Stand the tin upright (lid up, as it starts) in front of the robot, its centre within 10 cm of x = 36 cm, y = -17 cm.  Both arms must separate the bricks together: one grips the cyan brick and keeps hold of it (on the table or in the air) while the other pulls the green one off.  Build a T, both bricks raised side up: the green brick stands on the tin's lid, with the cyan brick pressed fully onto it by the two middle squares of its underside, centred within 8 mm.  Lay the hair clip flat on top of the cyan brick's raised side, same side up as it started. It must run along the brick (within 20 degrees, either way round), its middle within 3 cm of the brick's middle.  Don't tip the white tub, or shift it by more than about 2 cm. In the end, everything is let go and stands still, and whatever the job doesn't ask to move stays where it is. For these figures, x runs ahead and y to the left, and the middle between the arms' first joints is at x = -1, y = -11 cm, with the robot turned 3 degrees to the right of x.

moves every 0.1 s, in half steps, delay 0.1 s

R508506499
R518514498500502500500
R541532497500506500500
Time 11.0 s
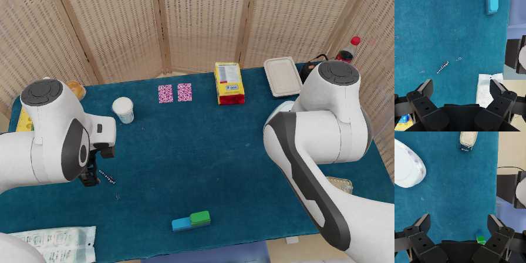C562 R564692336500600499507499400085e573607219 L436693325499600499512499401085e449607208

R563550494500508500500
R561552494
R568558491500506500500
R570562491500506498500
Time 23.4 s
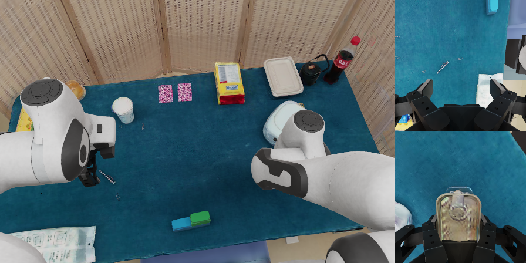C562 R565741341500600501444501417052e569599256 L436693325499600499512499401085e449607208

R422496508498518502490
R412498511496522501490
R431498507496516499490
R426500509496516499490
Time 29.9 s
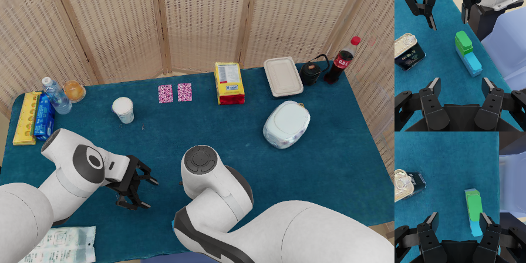C562 R504732311501600501508501400061e570600242 L469731315562576483473500404062e435600239

R502502468496480501500 L516558504499504496500
R504506472498482502500 L511548509
R503510474498484502500 L511540509500504498500
R501510478498486502500 L509536509
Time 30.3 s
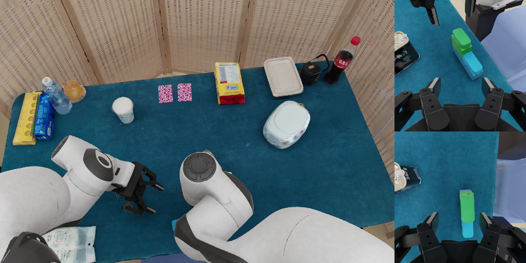C562 R504733308501600501515501401061e571600241 L471737314564575481472500404062e438600248

R498510482498488502500 L507534509
R498508486498490504500 L505530509
R498512488498492504500 L505528509
R497516490498492504500 L505528509
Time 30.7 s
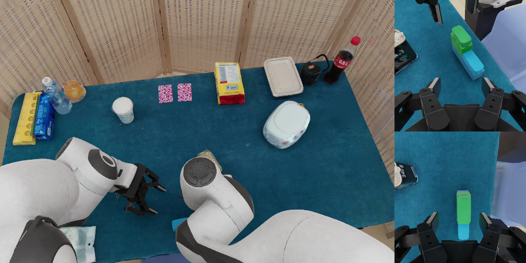C562 R505734307501600501519501402061e571600241 L473741314564574480471500404062e440600254

R497518490498494502500 L507526509
R495514489496494501500 L505522509
R495510491496496501500 L503518508
R495504493 L503514508
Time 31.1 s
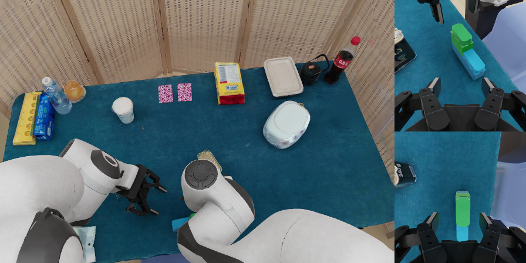C562 R505736306501600501520501402061e570600242 L473743314564574480471500404062e441601256

R495502493 L501512508
R493500493 L501510506
R493500493 L499506504
R495500495 L500504502
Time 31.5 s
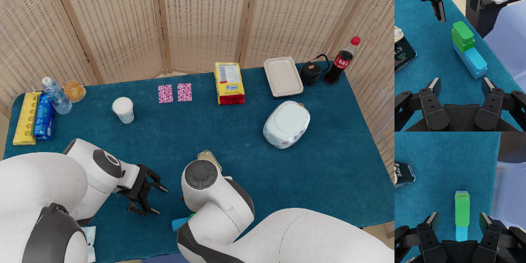C562 R505737306501600500521500402061e570600243 L473744315564575480470500405062e442601258

R495500495
R496500498
hold
hold
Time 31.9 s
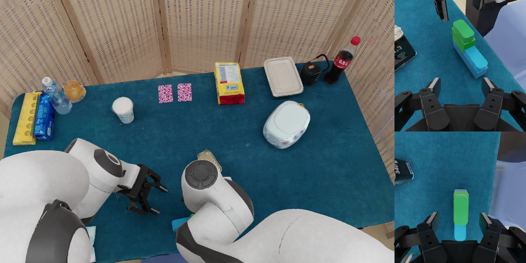C562 R504737305500600500522500402061e569600243 L473745315564575480470500404062e443601259

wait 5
R500512502
R500524500
R500548498
R501566496
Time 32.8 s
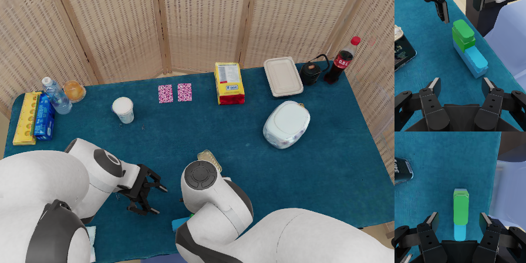C562 R504739305500600500522500403061e567600245 L473745315564575480470500404062e443601259

R505562495500504500500
R507562495
R506554497
R504546497
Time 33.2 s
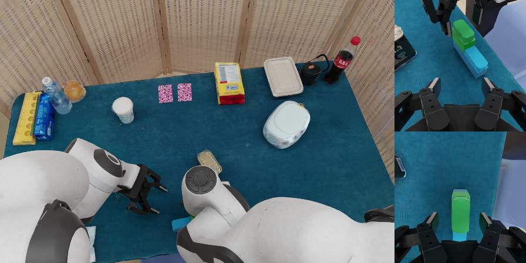C562 R503746305499600499522499402061e562600252 L473745315564575480470500404062e442601259

R504534497
R506528497
R506524499
R506522501
